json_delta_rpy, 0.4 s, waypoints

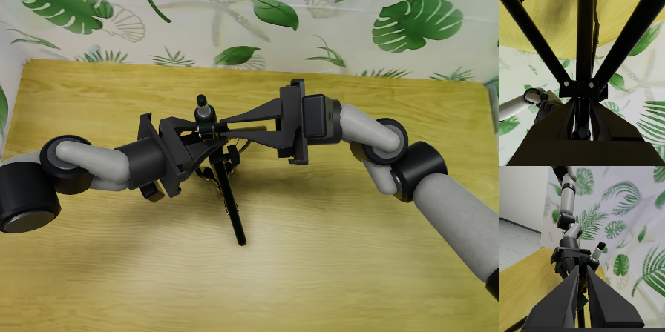R 402 -92 294, -9 100 4, 93 7 35, 12. L 418 -63 222, 50 -77 -41, 84 55 -1, 22. Camera 227 -123 696, 30 1 -95, 2 -100 -1

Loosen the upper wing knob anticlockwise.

{"right": {"position": {"x": -0.6, "y": 2.0, "z": -1.9}, "rotation": {"roll": 2.4, "pitch": -18.1, "yaw": -1.0}, "grip": 0.00}, "left": {"position": {"x": -0.2, "y": 2.1, "z": -2.2}, "rotation": {"roll": 0.4, "pitch": 0.1, "yaw": 0.4}, "grip": 0.00}}
